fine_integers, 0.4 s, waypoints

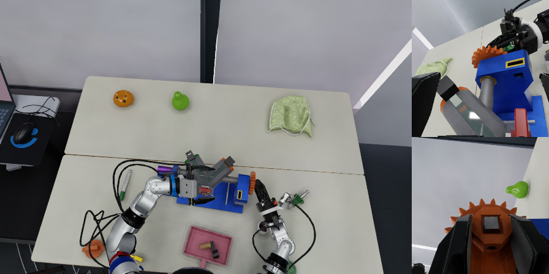R 385 -175 142, 91 38 16, 17 1 -99, 28. L 340 -23 239, 19 -95 -24, -88 -6 -47, 81. Camera 39 -18 1109, 47 3 -88, 6 -100 0
38503,-17451,14242,-12659,7845,-10111,2793,33978,-2317,23856,12641,-17265,15131,8124

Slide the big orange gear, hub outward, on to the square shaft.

38493,-17181,14205,-12709,7676,-9975,4282,33909,-2331,23925,12608,-17224,15120,8180
